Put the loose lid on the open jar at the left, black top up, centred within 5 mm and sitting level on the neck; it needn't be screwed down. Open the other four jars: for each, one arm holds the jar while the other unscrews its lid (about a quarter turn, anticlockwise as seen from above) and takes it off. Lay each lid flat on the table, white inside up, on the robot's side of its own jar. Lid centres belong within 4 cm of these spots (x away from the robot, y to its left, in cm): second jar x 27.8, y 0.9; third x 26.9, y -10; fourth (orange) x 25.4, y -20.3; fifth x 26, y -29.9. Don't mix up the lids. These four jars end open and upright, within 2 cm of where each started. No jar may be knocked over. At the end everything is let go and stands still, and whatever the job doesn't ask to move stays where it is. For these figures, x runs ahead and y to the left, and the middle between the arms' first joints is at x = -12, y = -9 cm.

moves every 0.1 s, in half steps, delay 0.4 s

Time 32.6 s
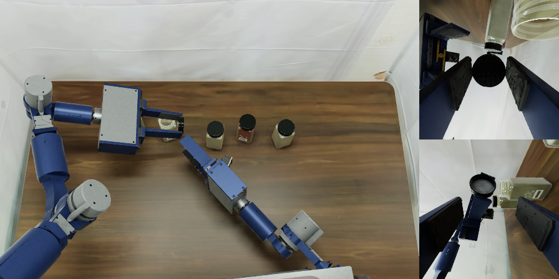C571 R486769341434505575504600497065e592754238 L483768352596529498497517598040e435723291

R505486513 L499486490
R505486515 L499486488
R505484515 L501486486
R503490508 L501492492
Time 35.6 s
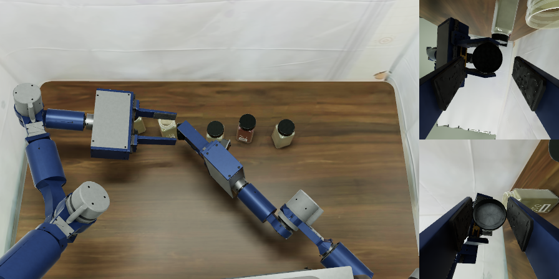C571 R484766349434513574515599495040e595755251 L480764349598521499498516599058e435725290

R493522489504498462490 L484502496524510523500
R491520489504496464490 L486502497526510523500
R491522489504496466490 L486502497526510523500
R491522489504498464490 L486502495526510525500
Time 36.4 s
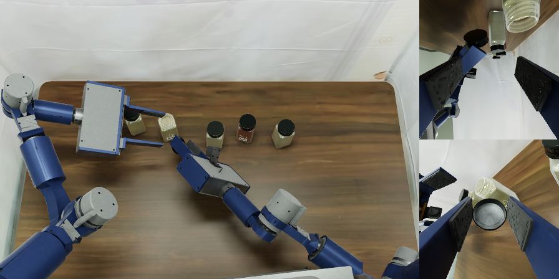C571 R482776344445543572564576503040e590753259 L473764348590543498506492599064e438725289

R493522491504498464490 L486504495526510523500
R491520491504496464490 L484502494528512525500
R491520491504496464490 L486502495528512525500
R491520491504496464490 L486504495526510525500
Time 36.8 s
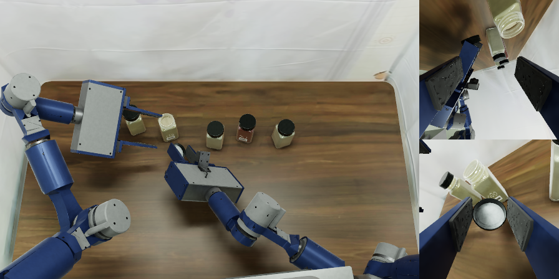C571 R481782342457554572583556507040e580751261 L469764347581559502517473595064e443727285

R493522491504498464490 L486504495526510525500
R493520493504498464490 L486504495528510525500
R493520493504496466490 L486504495528510525500
R493520493503496470490 L486504495526510525500
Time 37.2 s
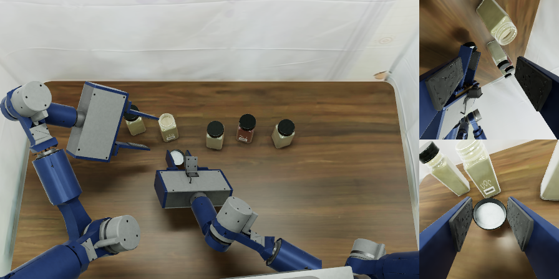C571 R479786340469562573593534510040e571748262 L467764346571570508530460587064e446730282

R494522495502498484490 L484504494526510523500
R494522497 L485504492528510523500
R498522498 L485504492526510525500
R500518500 L484504494526510525500
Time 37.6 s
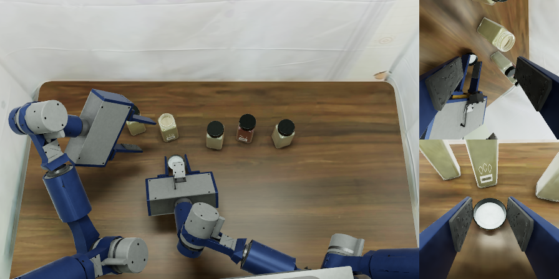C571 R478792338487566574599505513040e559741263 L463765345555581520546450573064e449735274

R500510500 L484504494528510525500
R500508500 L485506492528510525500
R500504500500500500522 L485506492526510525500
R500502500500500500522 L485506492526510525500
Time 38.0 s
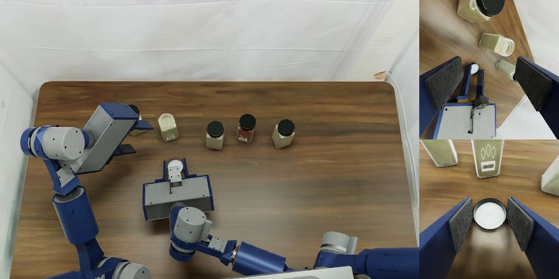C571 R478797337489566574599500514040e556738264 L461765344545584532559446560064e450740267

R506490499500500500514 L487504493520508520500
R515480495 L491504493516506516500
R517478496 L492502495515506514500
R515482495 L492504495511506511500
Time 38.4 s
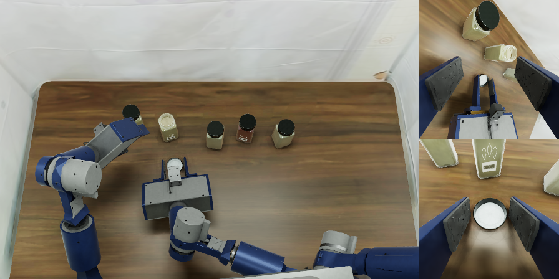C571 R477797338489566575599500514047e555738264 L457765343532583546573447543064e447747256

R516484498494504501500 L492502497513506511500
R520484500490508501500 L492502497515506512500
R522482504488508503500 L492504495515506514500
R520484502488506503500 L493504493513504513500
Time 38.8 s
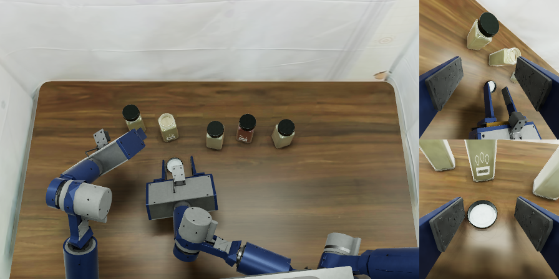C571 R480794337489566575599500514062e558740264 L455765342524579557582453531064e442752245

R522486504488508501500 L493502493513504511500
R521484506486510503500 L492502495513506511500
R521484506484510502500 L492504495513506513500
R518484504486508503500 L494502495513504513500
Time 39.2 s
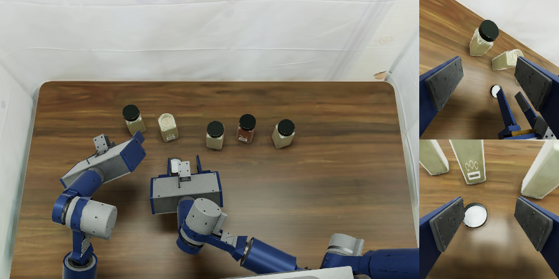C571 R484791337492571570599502510062e559741264 L453765342519574564588458523064e438754238

R517484506486508503500 L495502493515506514500
R519484508484510502500 L493504493515506512500
R519482508484510502500 L493504491513506511500
R517482508486510503500 L495504491513506513500
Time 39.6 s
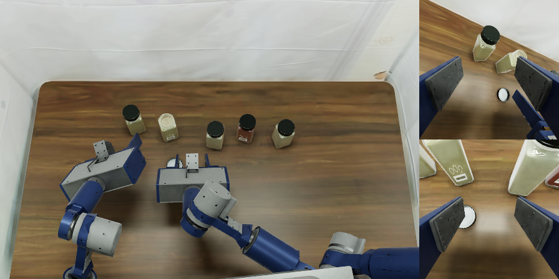C571 R489788338496578562600503503062e558740265 L452766341515569571592464516064e434756230

R517482510486510503500 L497504494513506513500
R517482510486508503500 L497504492513506513500
R517480512486508503500 L497502492515506514500
R515482512486510503500 L497504492513504511500
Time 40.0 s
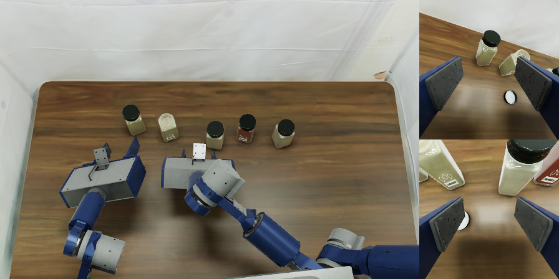C571 R493785340498585553600505495062e556738267 L450766340512562578595471508064e428756220

R513482511486510503500 L499504490513504511500
R513482513484508502500 L501502490515506514500
R512480515484508502500 L503502490515506514500
R513480513486510503500 L503502492513506511500
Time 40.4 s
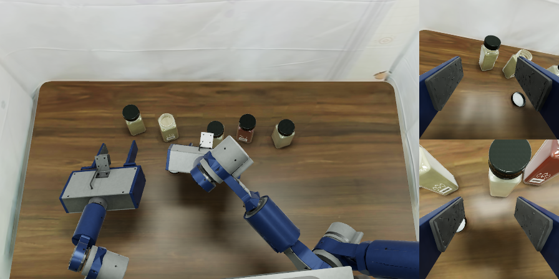C571 R497781342500590543599506488061e553734271 L449766338509554583598480502064e424755212

R507488507494506501500 L501502494505504507500
R503490508494504501500 L502502496506502505500
R505490511490506501500 L504500496507502507500
R505486513490506501500 L505500494507502507500
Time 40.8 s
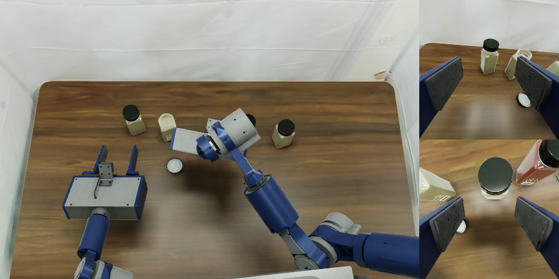C571 R500777345501594533598506480061e549729276 L449766337508546588599489496064e421753204

R505488513490504501500 L503498494507502507500
R505488511492504501500 L503500494505504507500
R503490508494504501500 L502500496506504505500
R501492506494504501500 L502500498
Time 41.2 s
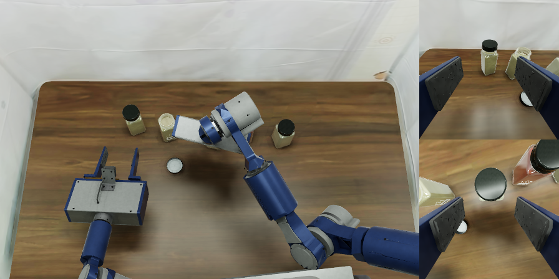C571 R501775347502596527597505476061e547725279 L450766336508542591600495494064e420752200

R503490510484510502500 L509494493
R506486517474516503500 L516488486
R506482523473516505500 L518486482
R504482523476514503500 L516486484
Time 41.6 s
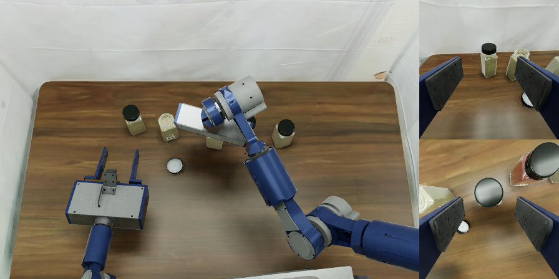C571 R502772349502598521596504472061e545720284 L450765335508538592600499492064e420751197

R503488512488508503500 L509492491
R501492506 L502500498
L500502500
hold
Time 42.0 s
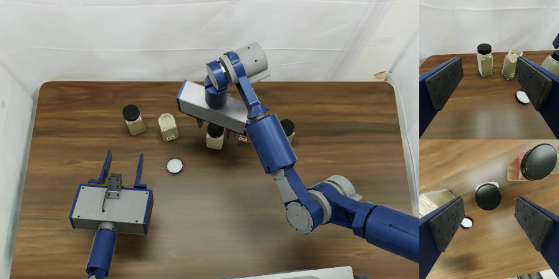C571 R503770351500600505593501464061e544711292 L453763332508538592600499491064e421750195

hold
L518506502
L538514506
L553522510
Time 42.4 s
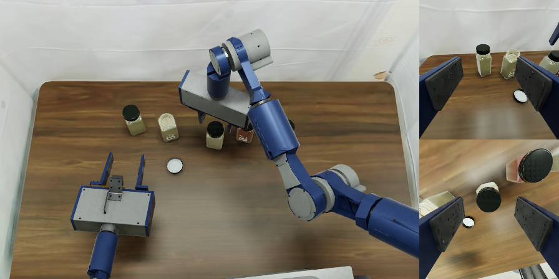C571 R503769353499600500592500460061e544706297 L454762331508538592600499491064e423749194

L559526512
L551522509
L553522510
L559524512
L553522512
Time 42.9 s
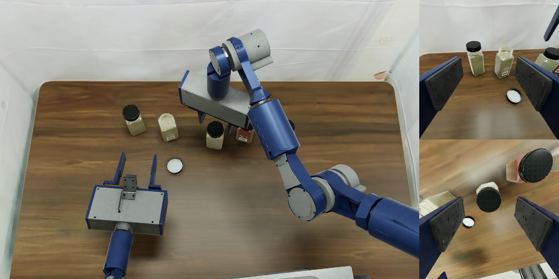C571 R503769353499600500592500460061e544706297 L462766332508538592600499491064e430749195

L551522513e545492513
L557526514e546492519
L549522511
L547520513
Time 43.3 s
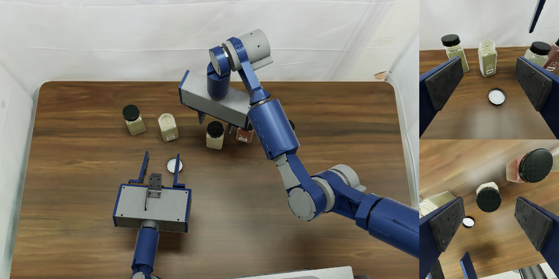C571 R503769353499600499592500460061e544706297 L473771334508538592600499491064e438748197

L553526514
L547522513
L537518512
L531516511
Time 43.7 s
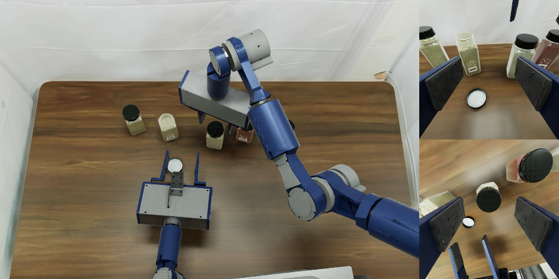C571 R503769353499600499592500460061e544706297 L486777337508538592600499491064e447747201

L527512511
L521510508
L517508508
L514506505
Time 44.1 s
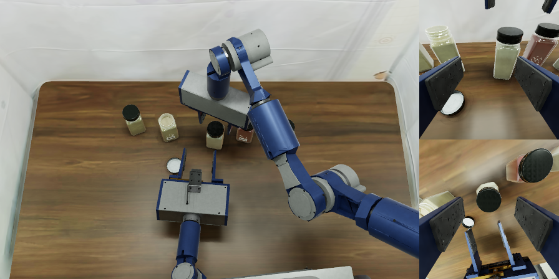C571 R503769353499600499592500460061e544706297 L495781340509538592600499491064e451747207

L512506505
L510506505
L508504505
L508504505
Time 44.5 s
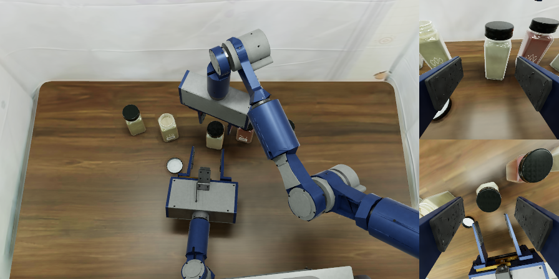C571 R503769353499600499592500460061e544706297 L499784341509538592600499491064e452748211

L508504505
L506504505
L505504507
L504502504
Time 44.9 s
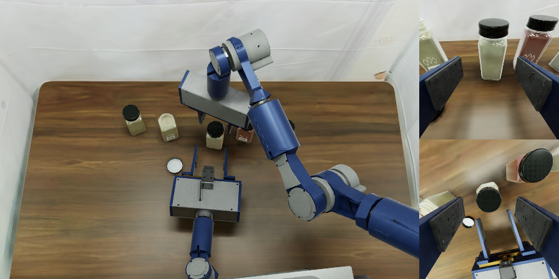C571 R503769353499600499592500460061e544706297 L501785342509538592600499491064e453748213

hold
hold
hold
R500508500 L501506510
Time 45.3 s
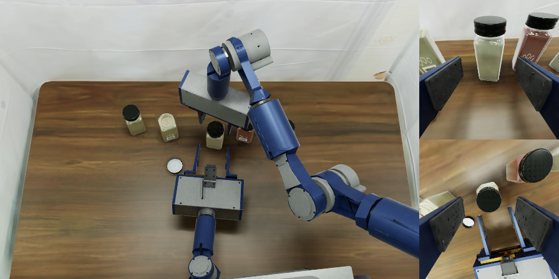C571 R503769353499600499592500460061e544706297 L503785343509538592600499491064e453748214

R498516500 L502510518
R498520500 L503510524
R500520498 L503510524
R500520498 L501508524
R498520500 L501508524
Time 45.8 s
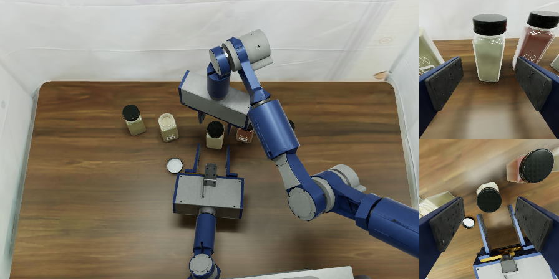C571 R503769353499600500592501460061e544706297 L503786344509538592600499491064e454748215

R500518500 L503508524
R500518500 L503508524
R500516500 L502506520
R500512500 L500506516
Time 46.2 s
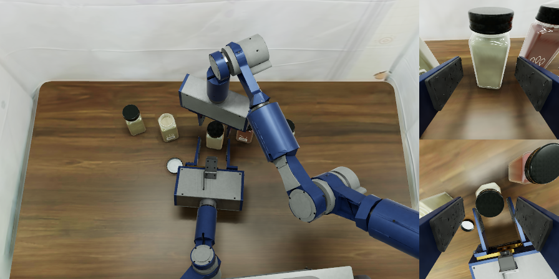C571 R503774353499600500592501460061e545707297 L503789349508538592600499492064e454749221

R500508500500502498460 L501502508500500502460
R500502500500502498460 L500500502500500502460
R500500500500500500460 L500500500500500500460
R500500500500500500460 L500500500502500500460
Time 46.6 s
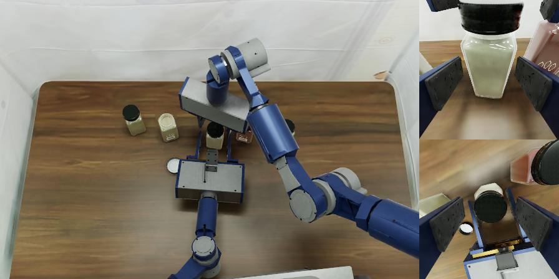C571 R503777353499600500592501460061e545708297 L503791354508538592600499492064e454749226

R500500500500500500460 L500500500500500500460
hold
R500500500500468500490
R500500500500436500490
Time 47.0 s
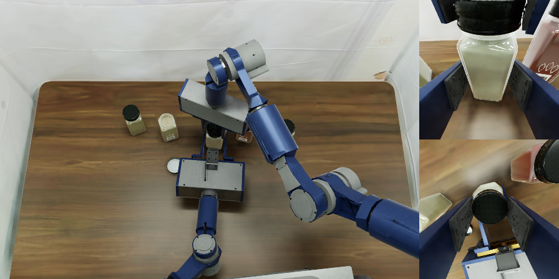C571 R503778353500600500592500460040e546708297 L504791355508538592600499492042e454749227

R502500500500414500490 L500500500500500500460
R502500500500396500490 L500500500500500500460
R502500502500394500490 L500500500500500500460
R500500500500394500490
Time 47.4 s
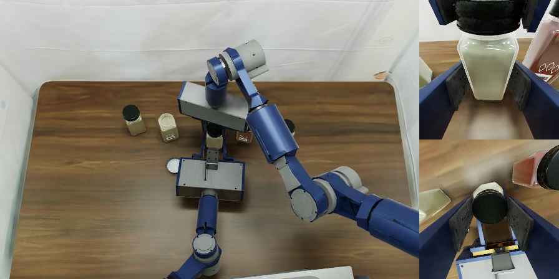C571 R503778353500600500597500475040e546708297 L504791355508538592600500492040e454749227

R500500500500394500490
R500500500500394500490
R500500500500394500490
R502498502500396500490
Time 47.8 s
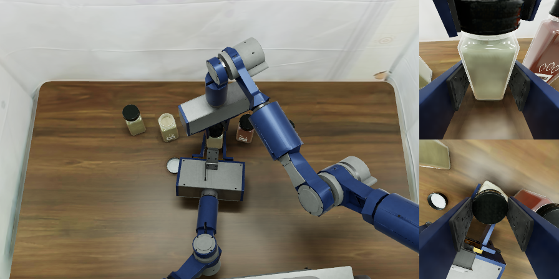C571 R503778353500600500586500551040e550709300 L504791355508538592600500492040e454749227

R500494500500426500490
R500490500500456500490
R500484500500472500490
R500478500500480500490
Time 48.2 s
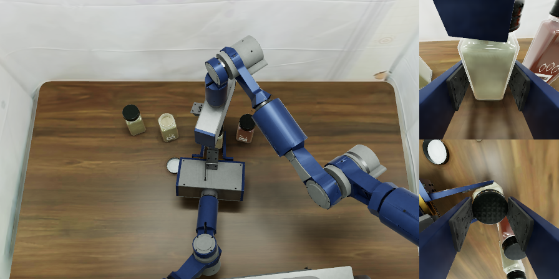C571 R503778353500600500521500598040e553709304 L504791355508538592600500492040e454749227

R504480500500490500490 L500500500500498500525
R506484501 L500500500500500500525
R508486501499500512490 L499492490499502486517
R508486501497500526490 L500486482497502474500
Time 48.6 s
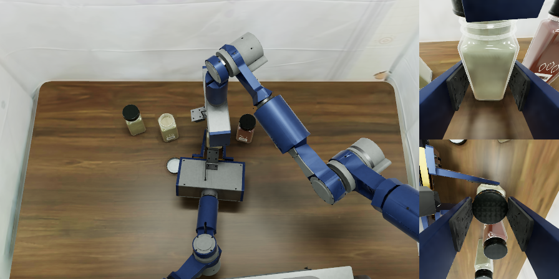C571 R503776353500600500489500599040e555708305 L504791355508538592600500491040e454749227

R514494499495500532490 L500490476495504467500
R512494499494502534490 L500486476494506463500
R514494499496502536490 L499486476494506465500
R514494499496502538490 L500486476494504463500
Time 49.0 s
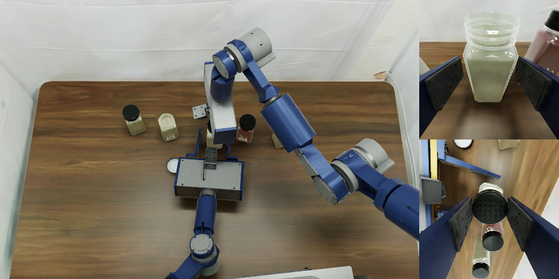C571 R504771353494600500486499599040e558711305 L504789354511538592599493491064e453749225

R514496497494502536490 L500486478494504463500
R514494497496502534490 L500484480496506463500
R515496495496502536490 L500482480496506463500
R515498495496502536490 L500484480494504463500
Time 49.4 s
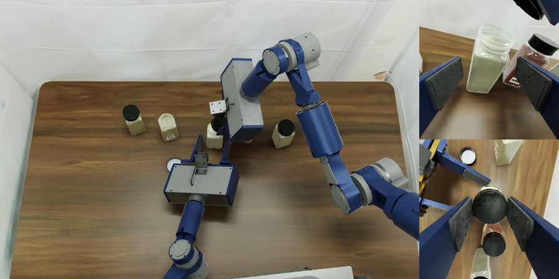C571 R506770353471596497487499599040e567723303 L504785350523537590594469488064e450750218

R515498493496502536490 L502482482494504463500
R515498493496502536490 L504480482494506463500
R515502491494502538490 L504478484494506463500
R513502491494502536490 L503478486496506463500
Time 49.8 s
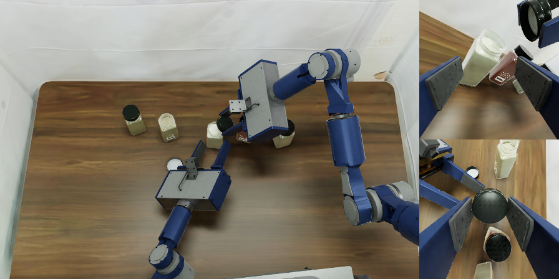C571 R509768352444582494489499599040e576734297 L504781345538531587580441486064e442752213

R511502489496502536490 L505478486496504463500
R509504487496502534490 L505480488495504467500
R505504490498500522490 L503486492496504479500
R503502492498500518490 L502488496496502481500
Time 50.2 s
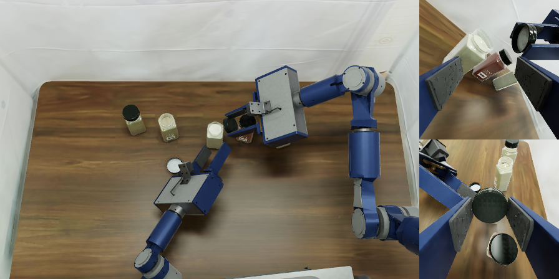C571 R512767351423564493491499600040e581741290 L505777341549522584560421486064e436753211

R503500492498502522490 L504484496497502476500
R503502490498502524490 L507486495497504476500
R501500490498500522490 L506488499496504479500
R501498492498500520490 L506488501498502482500
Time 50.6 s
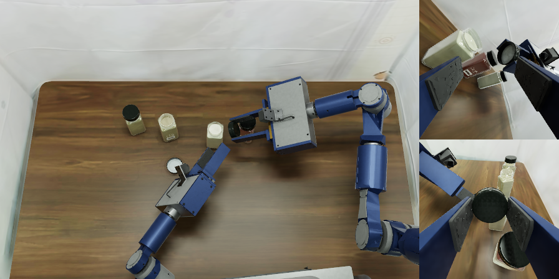C571 R513768349412546493492500600040e583745285 L505773339555514582541410487064e434753210

R501498494498502518490 L504488500498502482500
R501498492498502516490 L504490500498502484500
R501498494499500510490 L504494500499502490500
R499492490498500516490 L506490501496502479500
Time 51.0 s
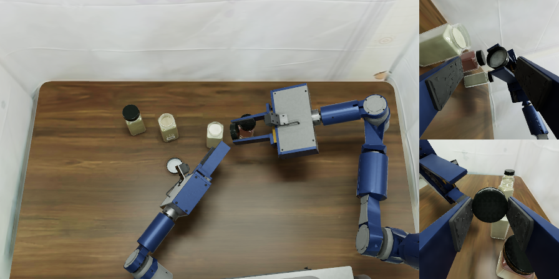C571 R513768347405531493493500600040e583747282 L507769339559506581525404488064e433753210

R499486486497502526490 L508486503493504467500
R500484484498500518490 L508486505495504467500
R502484482 L508484505497504470500
R501490490 L504490502498502484500
